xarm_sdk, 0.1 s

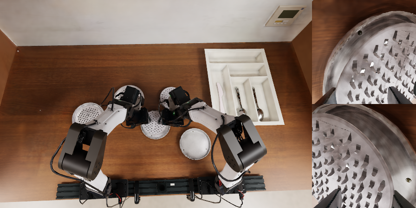R 282 -14 39, -3 50 -87, -2 -87 -50, 41. L 289 70 42, 1 -45 -89, 5 -89 45, 42. Camera 35 45 931, 36 -3 -93, -3 -100 2
right.set_servo_cartesian([282.1, -14.1, 39.0, -150.1, 2.2, -0.1])
right.set_gripper_position(375)
left.set_servo_cartesian([289.4, 70.3, 42.5, 153.1, 0.9, 2.6])
left.set_gripper_position(388)

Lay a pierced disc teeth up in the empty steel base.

right.set_servo_cartesian([279.2, -21.4, 39.3, -149.4, 1.6, 0.6])
left.set_servo_cartesian([282.7, 59.5, 45.7, 149.7, 1.1, 1.5])
left.set_gripper_position(384)
